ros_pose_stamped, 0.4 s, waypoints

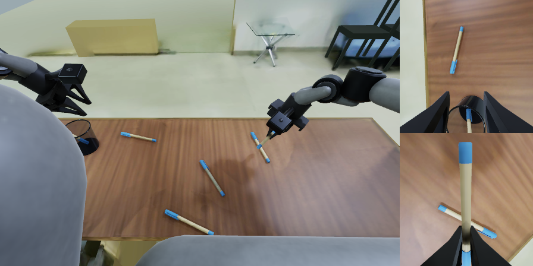R 475 -147 113, -3 33 -94, 66 71 23, 8. L 480 374 209, 22 -44 -87, -97 2 -26, 36. Base. Camera 66 61 538, 70 1 -72, 1 -100 0
right_pose: {position: {x: 0.4753, y: -0.1469, z: 0.1132}, orientation: {x: -0.346, y: -0.923, z: -0.153, w: 0.075}}
right_gripper: {position: 0.0079}
left_pose: {position: {x: 0.4796, y: 0.3742, z: 0.2090}, orientation: {x: 0.657, y: -0.709, z: 0.246, w: 0.072}}
left_gripper: {position: 0.0358}
base: {forward: 0.0000, left: 0.0000, turn_left: 0.000}

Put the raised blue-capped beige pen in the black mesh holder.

right_pose: {position: {x: 0.4585, y: -0.0724, z: 0.1425}, orientation: {x: -0.515, y: -0.809, z: -0.258, w: 0.119}}
right_gripper: {position: 0.0000}
left_pose: {position: {x: 0.4589, y: 0.2692, z: 0.2166}, orientation: {x: 0.637, y: -0.701, z: 0.296, w: 0.123}}
left_gripper: {position: 0.0363}
base: {forward: 0.0000, left: 0.0000, turn_left: 0.001}
